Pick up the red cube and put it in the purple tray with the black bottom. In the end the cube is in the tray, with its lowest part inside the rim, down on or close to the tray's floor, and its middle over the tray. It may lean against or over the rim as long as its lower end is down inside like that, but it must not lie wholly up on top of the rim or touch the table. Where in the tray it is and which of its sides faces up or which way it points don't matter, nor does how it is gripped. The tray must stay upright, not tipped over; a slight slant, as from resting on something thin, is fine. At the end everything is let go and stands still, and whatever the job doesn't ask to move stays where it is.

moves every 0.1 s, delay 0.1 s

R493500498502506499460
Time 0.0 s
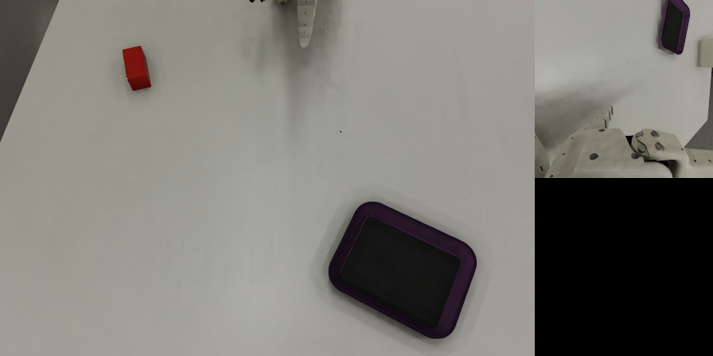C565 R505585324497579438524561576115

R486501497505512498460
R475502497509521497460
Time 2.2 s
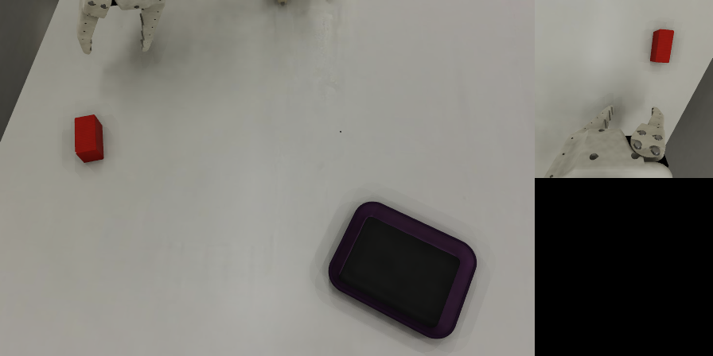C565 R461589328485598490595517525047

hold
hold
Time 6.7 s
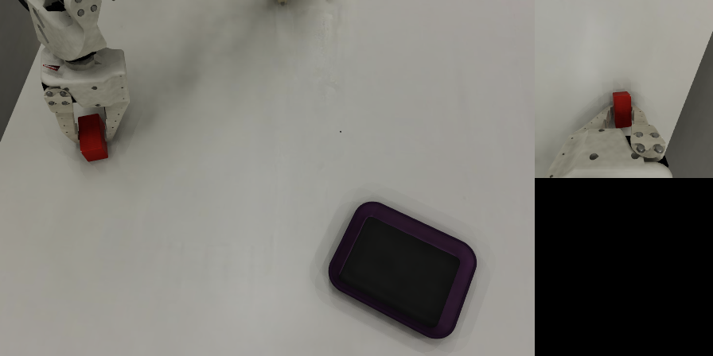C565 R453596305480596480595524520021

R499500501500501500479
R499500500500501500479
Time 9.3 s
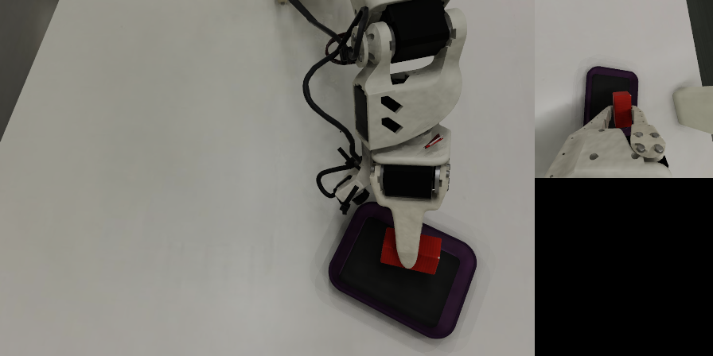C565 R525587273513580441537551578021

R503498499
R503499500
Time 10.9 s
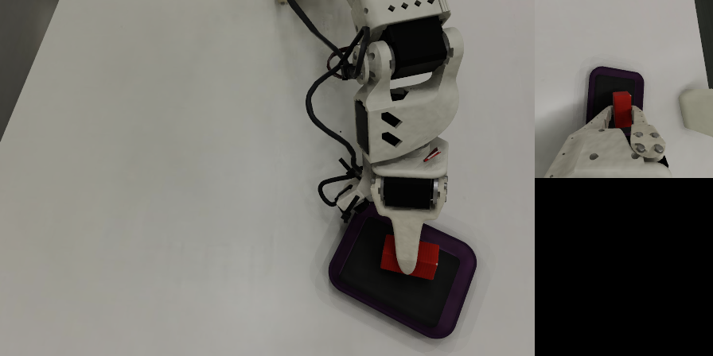C565 R526591273513581443536550579021

R498507500
R498502499
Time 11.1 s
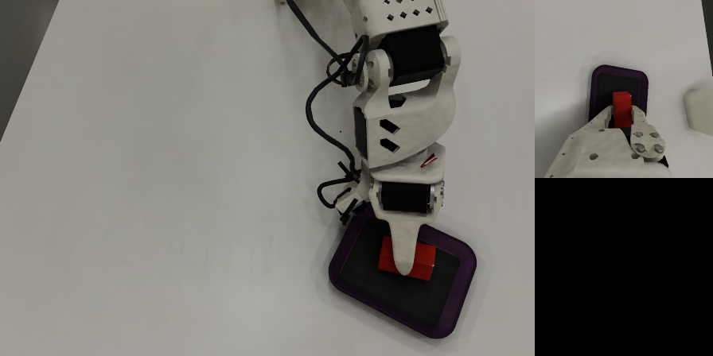C565 R526592273513582444535549580021

hold
hold
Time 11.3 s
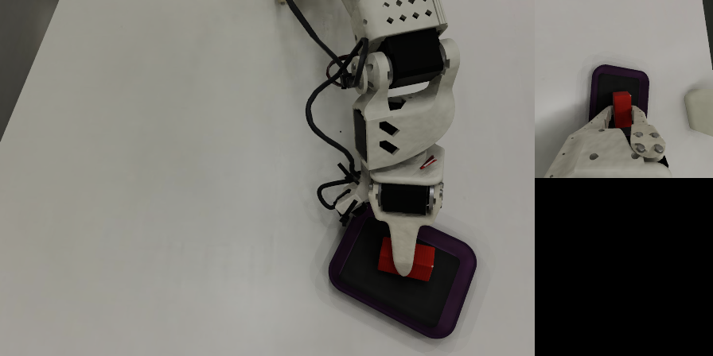C565 R526593273512582444535549580021

hold
R499500500500501500514
R499500500500501500514
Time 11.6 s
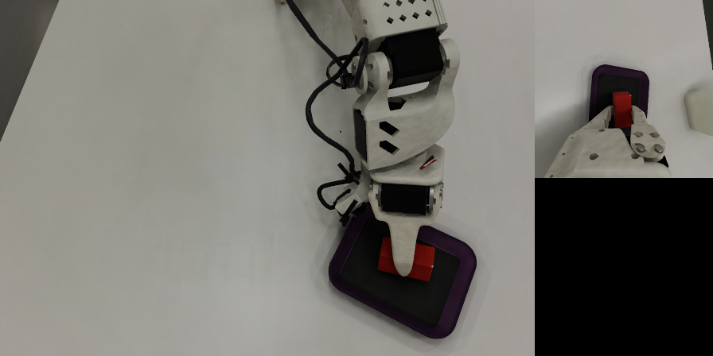C565 R526593273512582444535549580021

R499500500500501500512
hold
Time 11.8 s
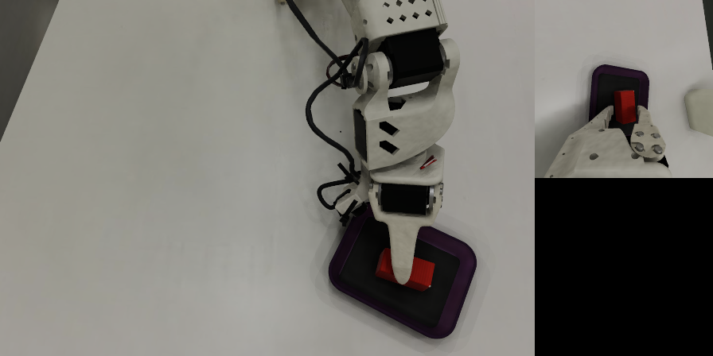C565 R526593273512582444535549580031

hold
hold
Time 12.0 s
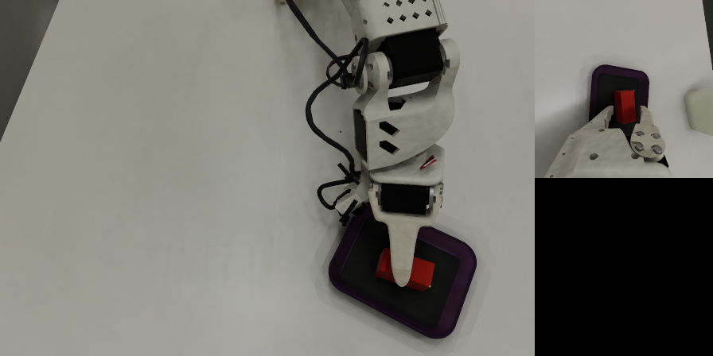C565 R526593273512582444536549580032

hold
R501493502
R502485503
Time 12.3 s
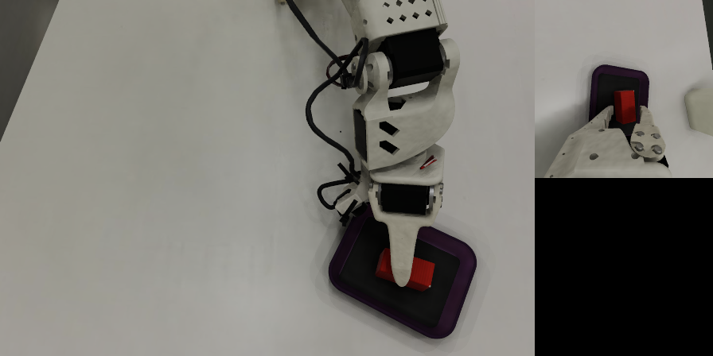C565 R526592273512582444536549580032

R500473507499500500500
R499466511497499500500
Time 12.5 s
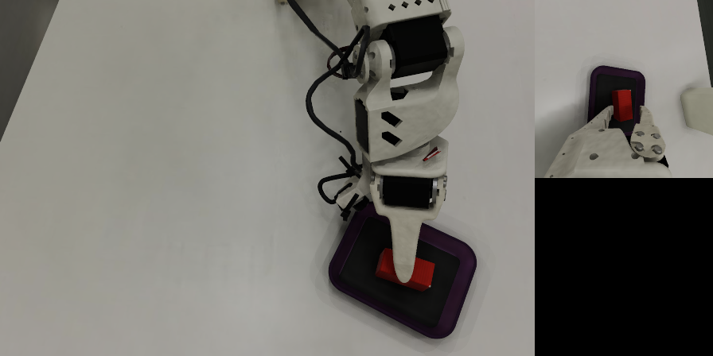C565 R526589274513582444536549579032

R497469515499500500500
R496479519504500501500
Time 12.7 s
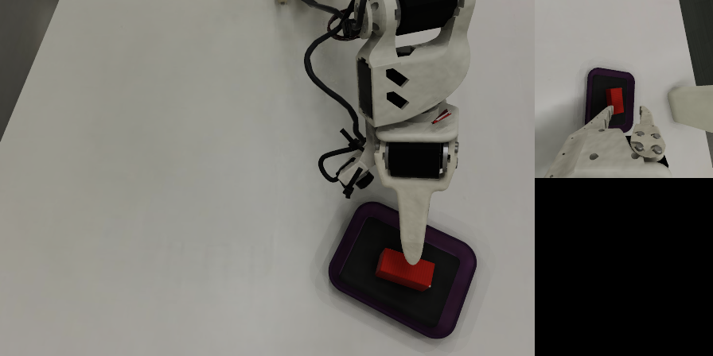C565 R525580277513580441537551578032

R498491512504500501500
R499498505
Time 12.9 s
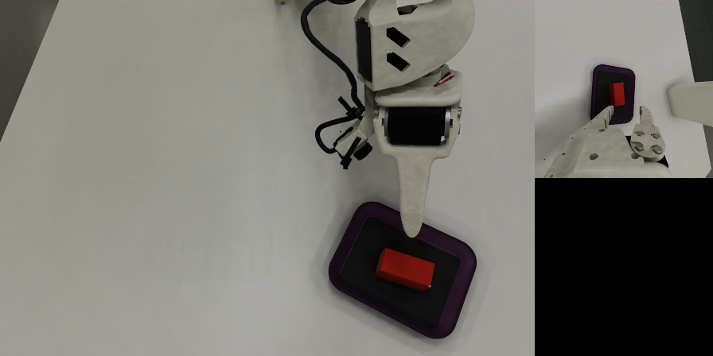C565 R524577279513581443537550579032

R500502502
R500502502
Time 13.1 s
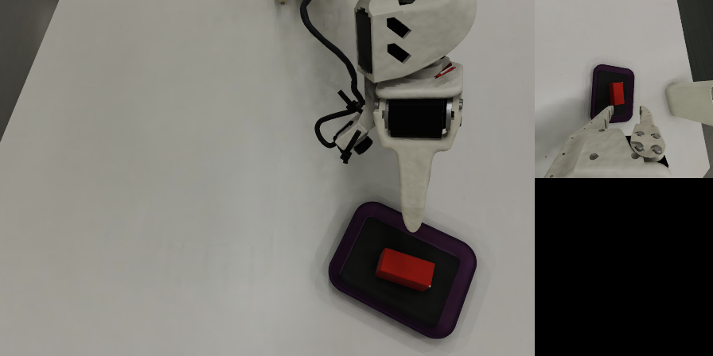C565 R524577279513581443537550579032

R500502502
R500502502
R500502501
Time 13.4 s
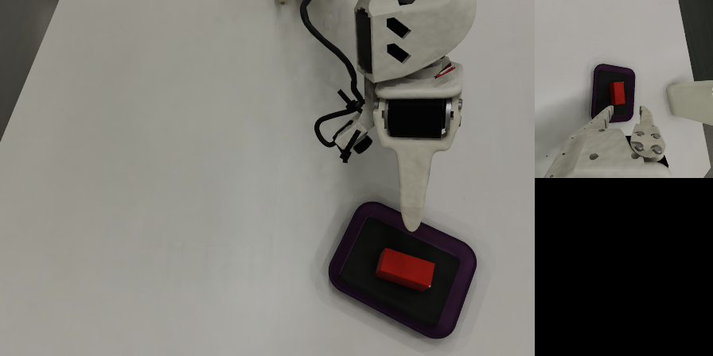C565 R524577280513581443537549579032

hold
hold
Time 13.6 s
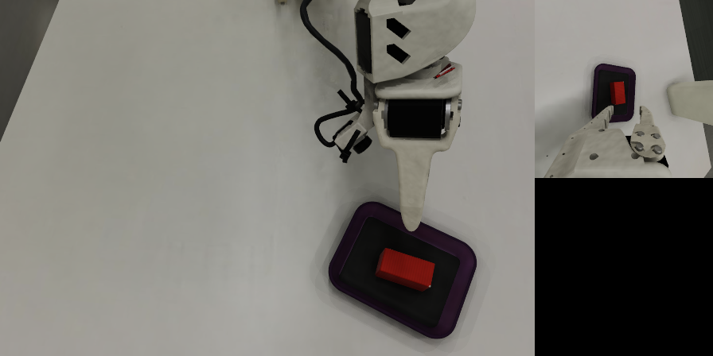C565 R524577280513582443537549579032

hold
hold
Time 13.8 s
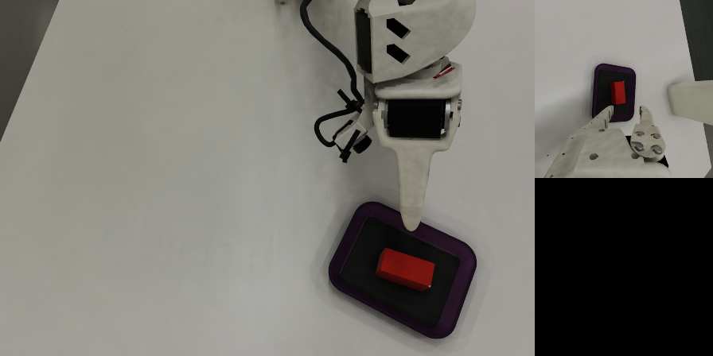C565 R524577280513582444537549579032

hold
hold
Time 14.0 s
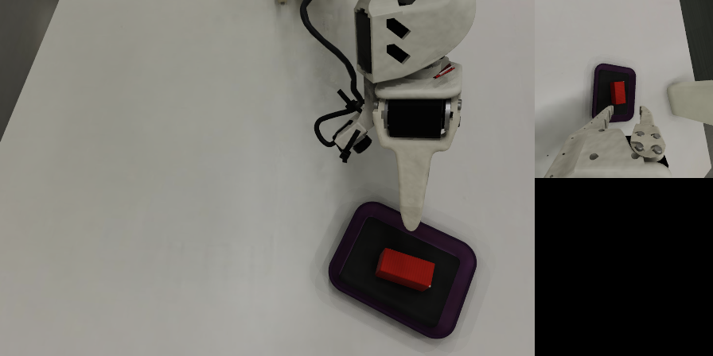C565 R524577280513582444537549579032

hold
hold
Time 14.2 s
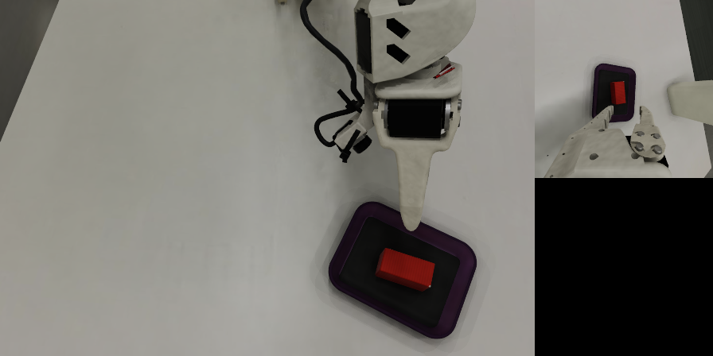C565 R524577280513582444537549579032

hold
hold
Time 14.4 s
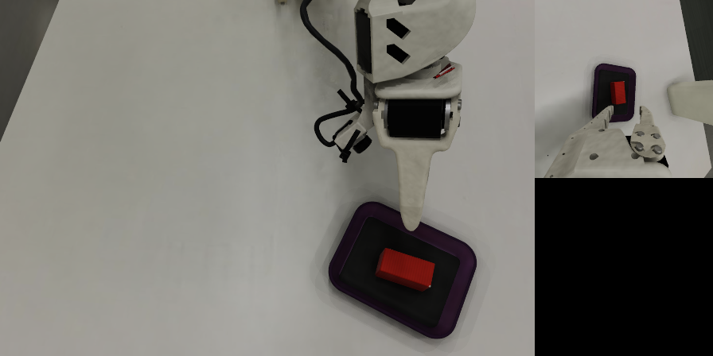C565 R524577280513582444537549579032

hold
hold
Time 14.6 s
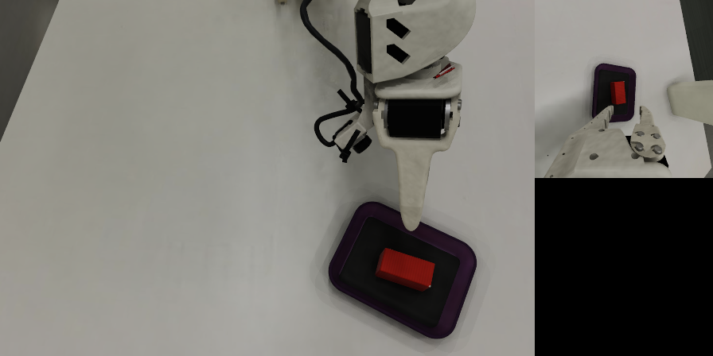C565 R524577280513582444537549579032

done
